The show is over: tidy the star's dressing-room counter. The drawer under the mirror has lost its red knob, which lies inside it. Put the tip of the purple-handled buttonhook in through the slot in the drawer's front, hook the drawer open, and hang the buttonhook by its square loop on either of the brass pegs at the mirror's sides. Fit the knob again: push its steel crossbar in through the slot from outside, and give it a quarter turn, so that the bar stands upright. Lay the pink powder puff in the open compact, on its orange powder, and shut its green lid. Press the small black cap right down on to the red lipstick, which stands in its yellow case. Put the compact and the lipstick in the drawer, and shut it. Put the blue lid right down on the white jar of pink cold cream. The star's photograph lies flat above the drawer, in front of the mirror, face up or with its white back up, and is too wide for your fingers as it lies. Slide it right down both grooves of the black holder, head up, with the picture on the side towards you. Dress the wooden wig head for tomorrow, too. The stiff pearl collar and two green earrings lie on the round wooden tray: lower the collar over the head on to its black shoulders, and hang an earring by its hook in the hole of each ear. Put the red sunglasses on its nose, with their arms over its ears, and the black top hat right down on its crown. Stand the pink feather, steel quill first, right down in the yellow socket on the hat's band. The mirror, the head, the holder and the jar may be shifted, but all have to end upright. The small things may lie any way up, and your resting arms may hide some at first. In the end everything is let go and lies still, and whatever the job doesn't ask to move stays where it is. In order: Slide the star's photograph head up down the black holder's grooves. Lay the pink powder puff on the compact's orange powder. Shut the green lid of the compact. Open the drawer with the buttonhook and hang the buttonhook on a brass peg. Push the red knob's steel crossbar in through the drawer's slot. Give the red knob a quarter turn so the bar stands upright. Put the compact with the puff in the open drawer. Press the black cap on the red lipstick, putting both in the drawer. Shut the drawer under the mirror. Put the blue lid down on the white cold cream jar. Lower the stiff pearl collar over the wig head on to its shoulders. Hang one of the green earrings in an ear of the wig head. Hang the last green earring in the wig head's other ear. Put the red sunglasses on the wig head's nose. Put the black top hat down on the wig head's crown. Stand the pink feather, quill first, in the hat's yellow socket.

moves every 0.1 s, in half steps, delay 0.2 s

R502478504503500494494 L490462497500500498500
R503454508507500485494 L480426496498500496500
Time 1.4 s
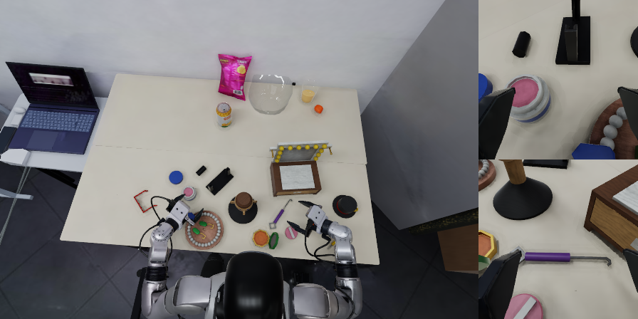C566 R554726300424543549555500584082e583705229 L462728309548544576580515442083e440709229

R505460512512500477500 L465408491495498492500
R503480516514500475500 L457416490495498488500
R505500516514500473500 L451428488495496486500
R507504515513500471500 L449432488495496486500
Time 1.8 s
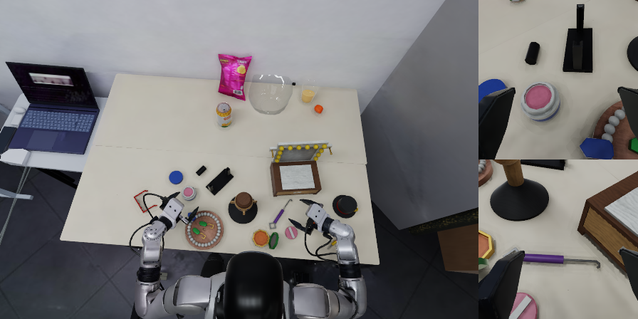C566 R554721301428548550554493584077e584702229 L457718308548544576580513441083e437705230

R507506515515500471500 L443432489495494486500
R505506516515500471500 L445432489495496488500
R506506520517498466500 L461456491497496492500
R508508521519498460500 L480478496497496494500
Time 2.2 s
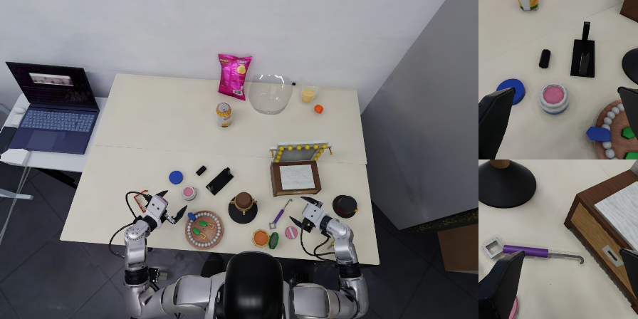C566 R555722303437555555552478582077e585701230 L449706306550544575581506442083e433700230

R510510523520500458500 L494492499
R510510521522500456500 L496496500
R510510523522500456500 L496496500
R512508523522500456500 L496494500
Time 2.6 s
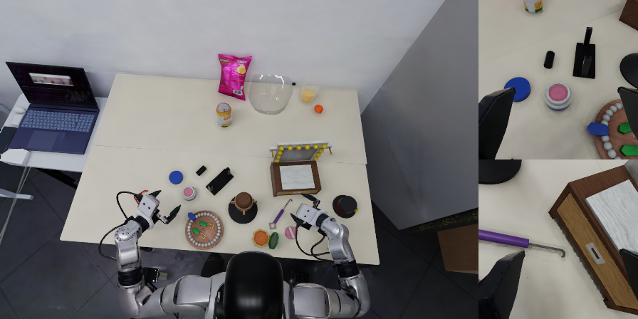C566 R556723306450562560544459579077e586700231 L446703305550543575582503443083e432697231

R512508523522500456500 L496496500
R512508523520500456500
R510508523520500456500
R512508523522500456500
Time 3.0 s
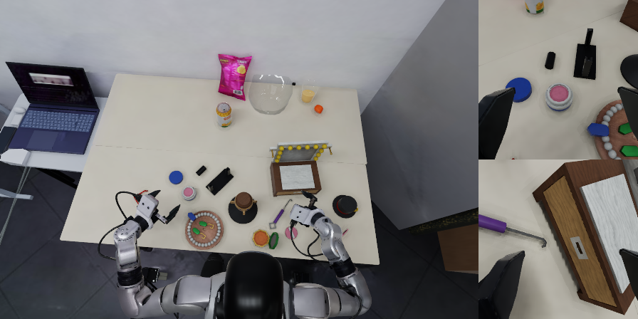C566 R558725310466565568531440573077e586699233 L445702305550543575583503444083e432697231

R512508521520500458500
R512506519519500462500
R510502517515500469500
R510502517515500471500
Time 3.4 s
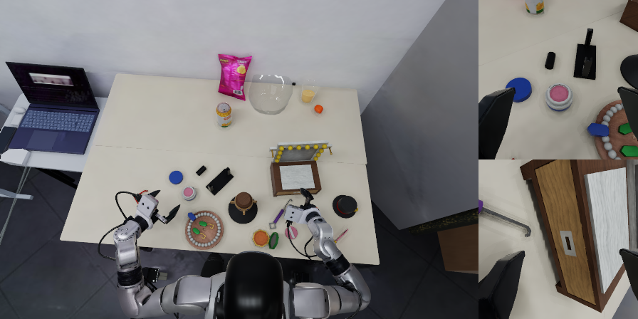C566 R559727313481563575515426566077e586699236 L445702305550543575583502444083e432697231

R510502517515502471500
R512504517515502469500
R509500511512502479500
R507496507507500487500
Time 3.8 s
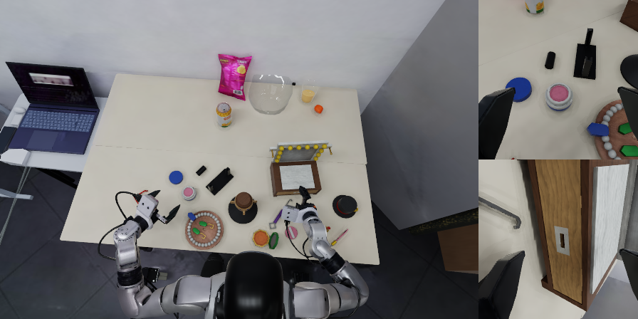C566 R560728316491560580501420560077e586700238 L445702305550543575583502444083e432697231

R503494506506500495500
R502494504
R503494506
R502494504
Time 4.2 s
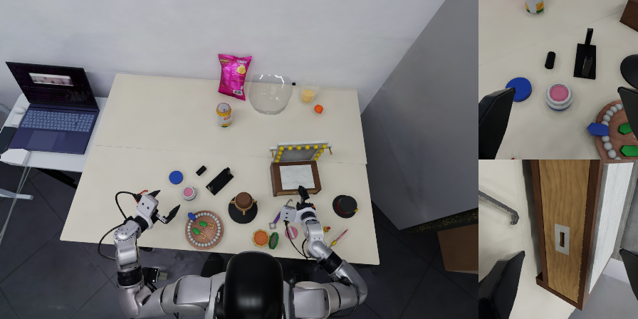C566 R560729316495558581496419558077e585701239 L445702305550543575583502444083e432697231

R502496504
R500496502
hold
hold
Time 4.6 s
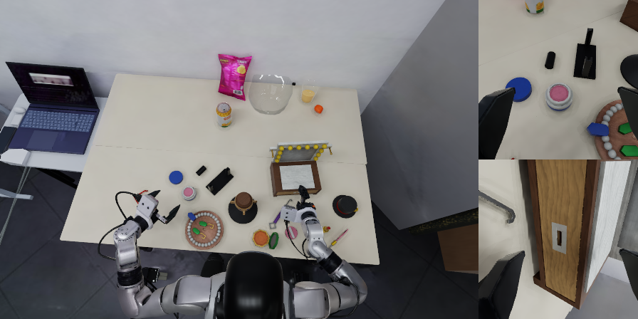C566 R560729316495557582496418557077e585701239 L445702305550543575583502444083e432697231

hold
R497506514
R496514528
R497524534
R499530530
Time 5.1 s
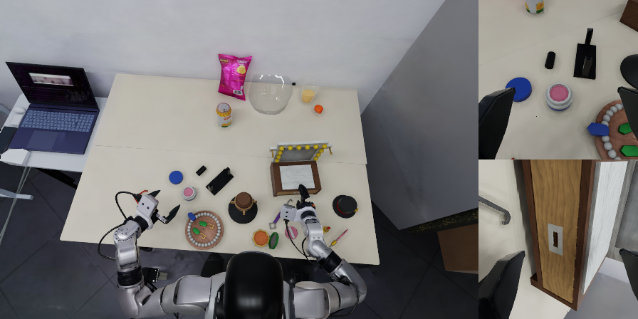C566 R560728318495556583496417556077e584701240 L445702305550543575583502444083e432697231

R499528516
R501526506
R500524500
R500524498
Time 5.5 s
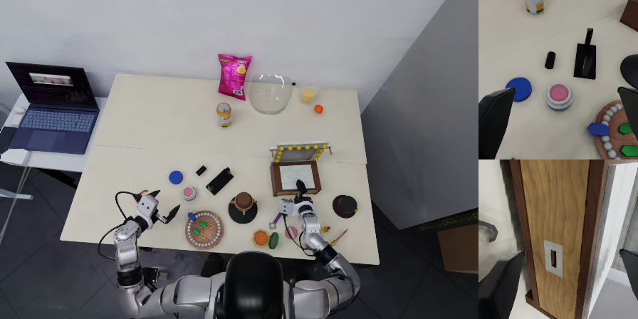C566 R560732323496556583496417556077e582703244 L445702305550543575583502444083e432697231

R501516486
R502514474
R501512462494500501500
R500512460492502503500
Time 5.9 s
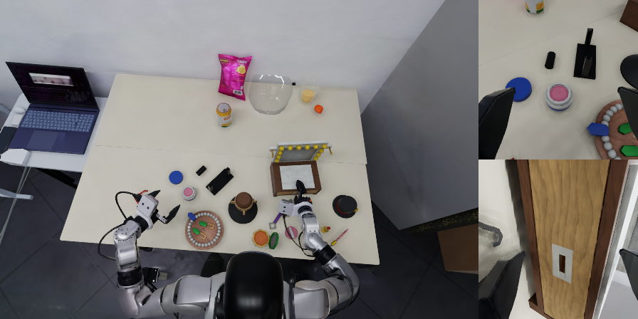C566 R560734323495554584495416554077e582704243 L445702305550543575583502444083e432697231

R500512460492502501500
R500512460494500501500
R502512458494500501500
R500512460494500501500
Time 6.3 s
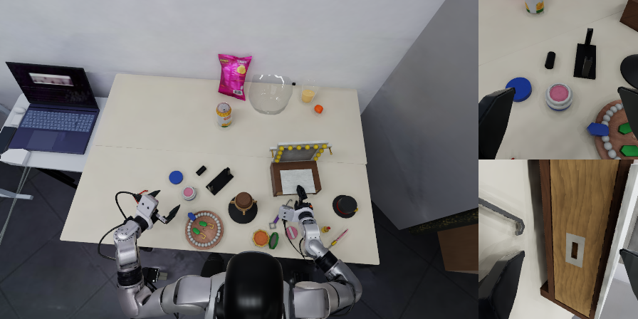C566 R560734318496554584496416554077e583704239 L445702305550543575583502444083e432697231

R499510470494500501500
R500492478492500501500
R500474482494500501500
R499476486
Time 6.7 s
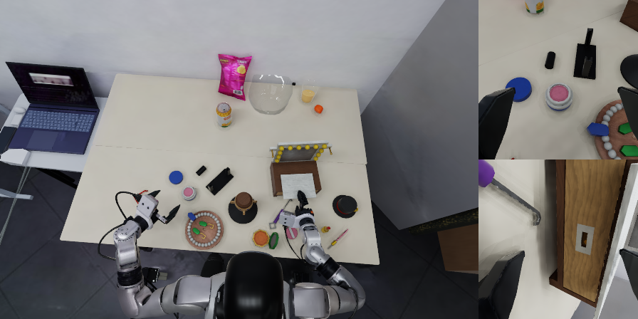C566 R560734313496555584495416555077e584703235 L445702305550543575583502444083e432697231

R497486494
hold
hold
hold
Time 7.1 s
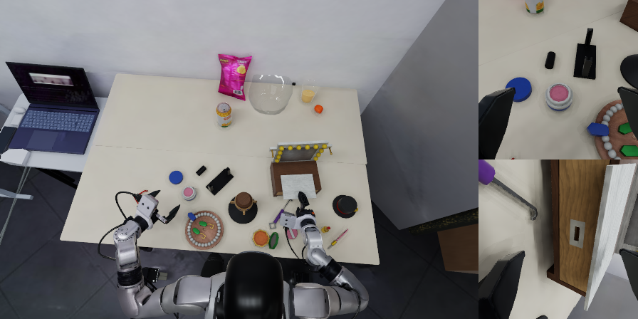C566 R560731311496556583495417556077e585701234 L445702305550543575583502444083e432697231

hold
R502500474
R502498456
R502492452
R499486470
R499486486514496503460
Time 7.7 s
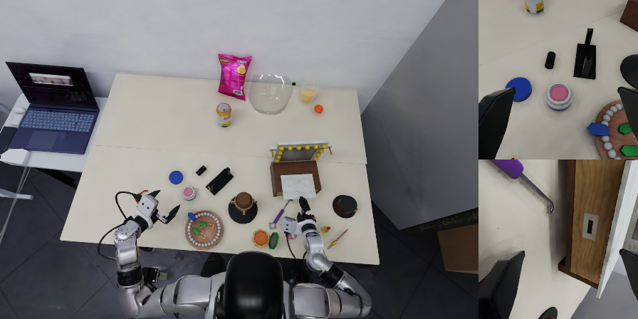C566 R561732306496558581496419558077e586700230 L445702305550543575583502444083e432697231

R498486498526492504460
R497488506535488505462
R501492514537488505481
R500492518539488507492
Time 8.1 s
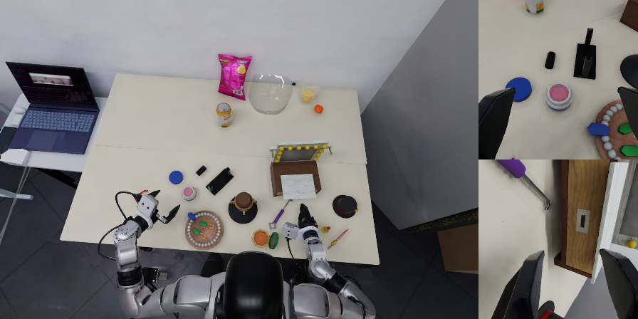C566 R561729303493549587496413549039e586698225 L445702305550543575583502444083e432697231

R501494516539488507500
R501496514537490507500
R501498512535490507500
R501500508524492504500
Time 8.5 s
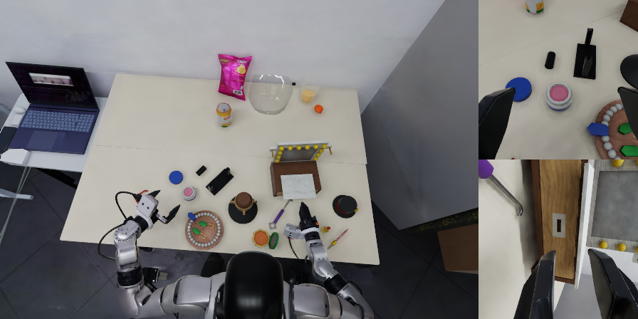C566 R561727306486527595496404526026e585699223 L445702305550543575583502444083e432697231

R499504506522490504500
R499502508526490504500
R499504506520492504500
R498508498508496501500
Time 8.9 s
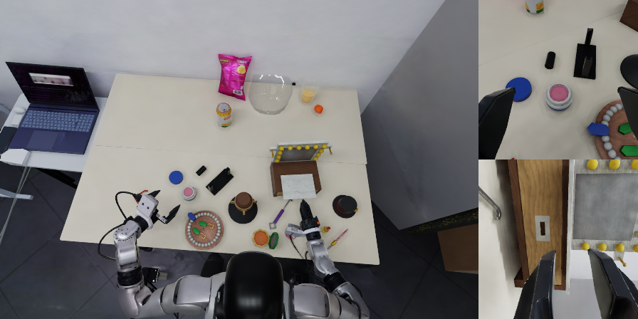C566 R562725308481508598497400508026e584702224 L445702305550543575583502444083e432697231

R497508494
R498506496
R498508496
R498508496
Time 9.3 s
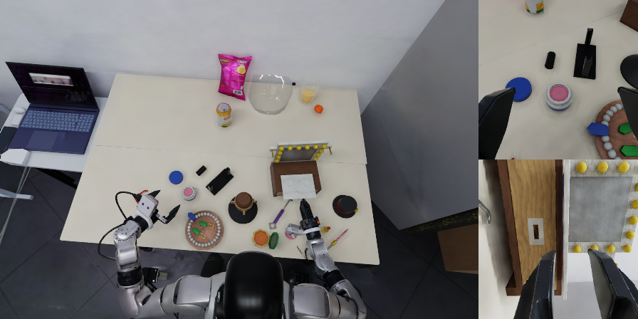C566 R562725309479501598498400500026e583703226 L445702305550543575583502444083e432697231

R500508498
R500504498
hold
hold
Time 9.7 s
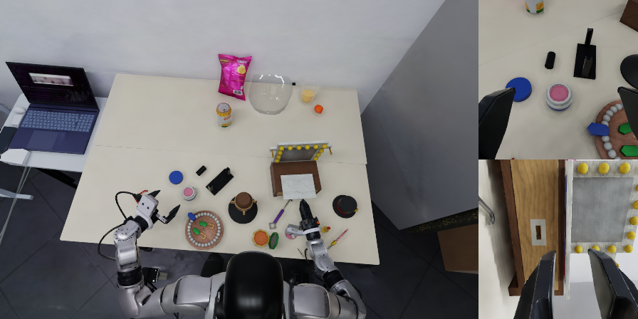C566 R561726308479501598498400501026e583704226 L445702305550543575583502444083e432697231

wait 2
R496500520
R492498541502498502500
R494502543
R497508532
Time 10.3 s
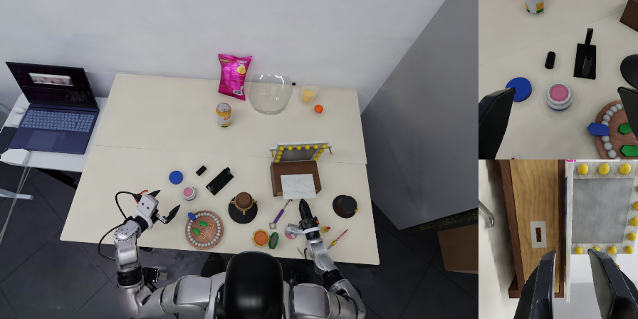C566 R561725310478500598498400500026e583704227 L445702305550543575583502444083e432697231

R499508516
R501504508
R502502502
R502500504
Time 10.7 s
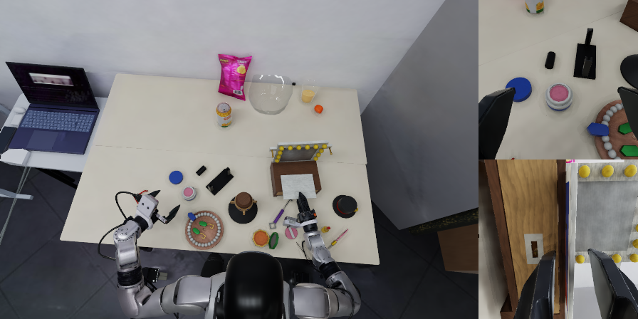C566 R560726315477500597499400500026e581706231 L445702305550543575583502444083e432697231

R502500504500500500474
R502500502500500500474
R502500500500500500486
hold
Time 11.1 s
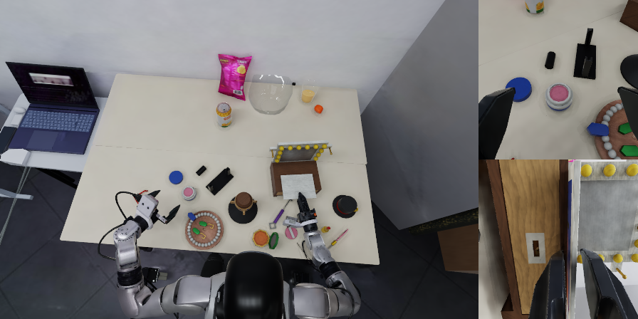C566 R560726315478501597499400500008e581706231 L445702305550543575583502444083e432697231

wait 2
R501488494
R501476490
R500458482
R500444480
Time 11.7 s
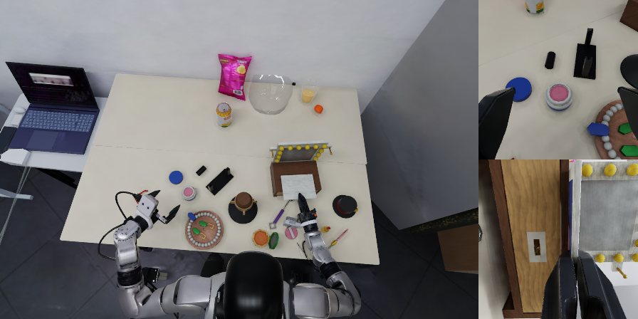C566 R560726315477502597499400501003e582705231 L445702305550543575583502444083e432697231

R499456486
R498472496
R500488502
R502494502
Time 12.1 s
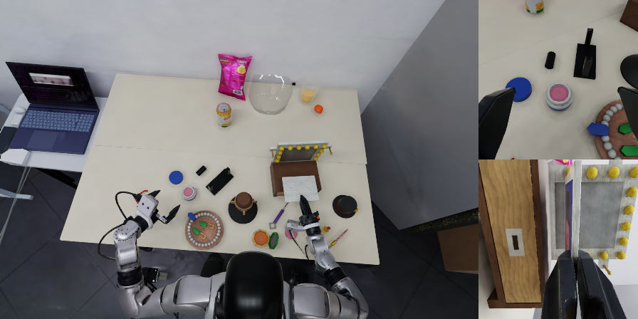C566 R560720311477502597499400501003e584702227 L445702305550543575583502444083e432697231

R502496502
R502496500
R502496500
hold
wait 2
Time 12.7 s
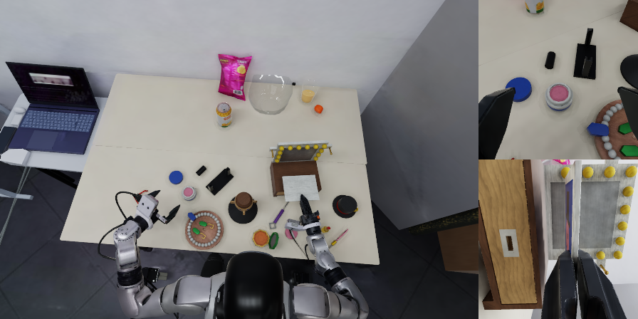C566 R560719312477501597499400501003e584702227 L445702305550543575583502444083e432697231

hold
R484486495494486505497 L518492500510512503460
R465470491489472509497 L536484499521522506460
R451458486487462513497 L550480500529532507460
R446456485485460517497 L556480499531534509473
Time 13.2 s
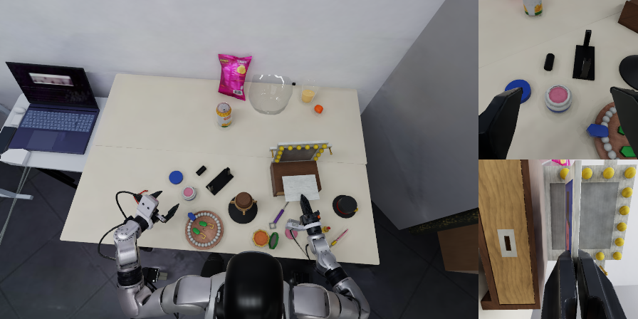C566 R559717311474502596499400502003e585700227 L446701305552541575581504441061e432697231

R446456485486462519497 L556480499531534509486
R449454486486462519497 L556482497531532509495
R449452486486462519497 L556482497531532509500
R450454484485460517497 L556482495531534509500
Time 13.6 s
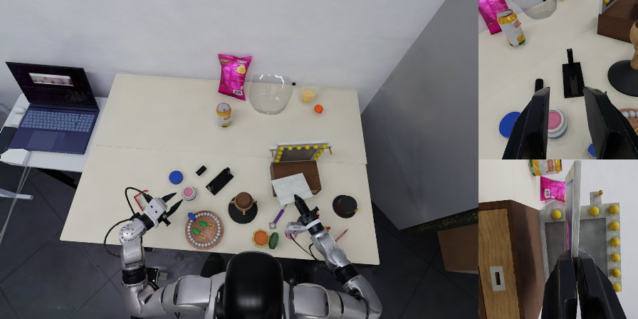C566 R551710309452508588506401512003e589693229 L455698305564531570568519429026e433700232

R452454484485462517497 L556482495531534509500
R457456486485462517497 L554482495529534507500
R459456488485464517497 L554484497529532507500
R459458486483464516497 L554484497529532507500
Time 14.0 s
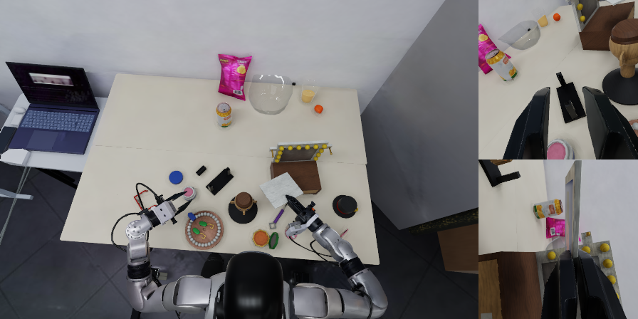C566 R542702307432509573511403522003e591688233 L464694304576522562552537423026e434702235

R461462485481464516497 L554486495529532507500
R461460485483462516497 L554486495527534508500
R461460485483464518497 L554486495527534508500
R461460485481464518497 L554486495527534508500
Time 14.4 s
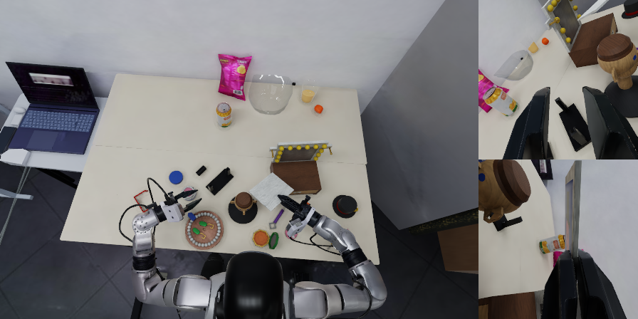C566 R534694304417508555512406532003e591687239 L472691304585515550535553423026e436704240

R461458485481464518497 L554486493529532507500
R461456487481464518497 L554488493529532507500
R477472494487476513497 L554488493529534507500
R494486501493490507497 L554486495527534508500e508486547
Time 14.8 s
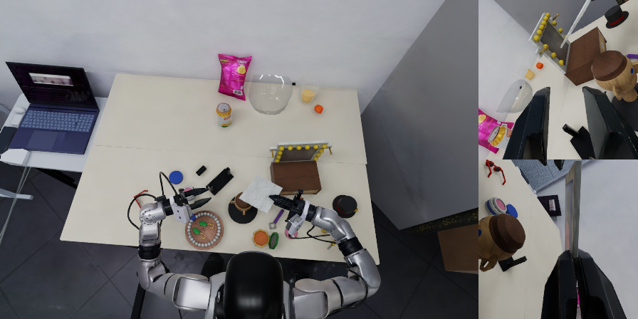C566 R526687302406504533511410543003e589688246 L480688304593512535518568429026e437705248

R502496504 L550488496525532508500e504482544
R502494504 L546490494521528508500
R502494504 L539488492518524502500
R502494504 L526494494510516501500
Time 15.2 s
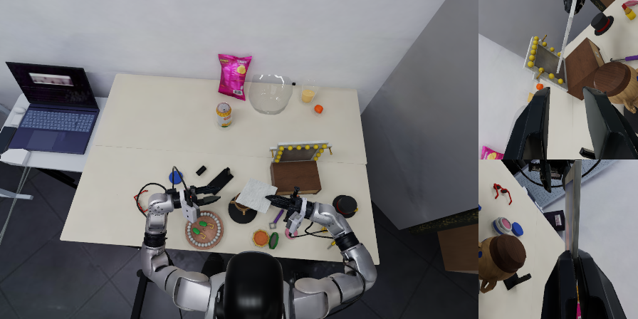C566 R524685301403502526511413548003e588689249 L488686304597513521502580440026e439703256

R502494504 L520496496508512501500
R502496504 L520496496508512501500e497484514
L522492496510514501500e497480516
L522492496510514501500
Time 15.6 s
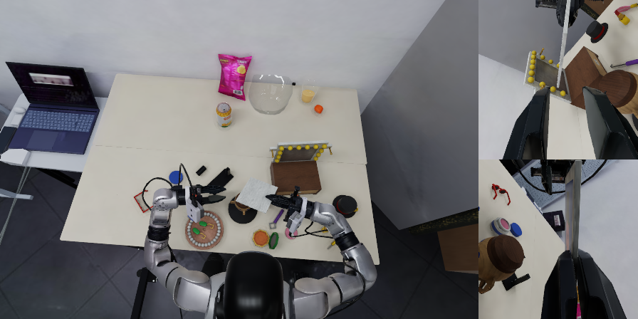C566 R524685301403502526512413548003e588689249 L491684303598514513496584446026e440702260

L524486496510514499500
L522488496510512499500
L516494497506510499500
L510498497502506500500e499492506
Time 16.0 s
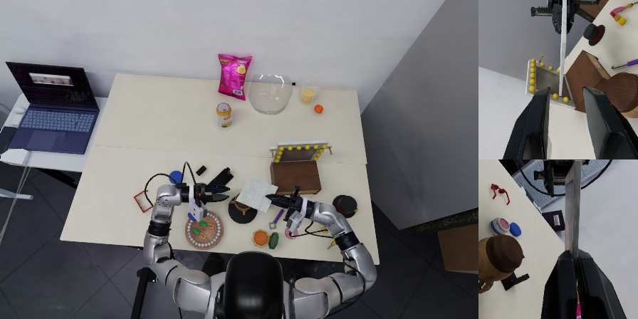C566 R524684301404501526512413548003e588688249 L494683303599515508491587452026e440700262

L506498497e496492502
L506494497
L506490497
L506492497
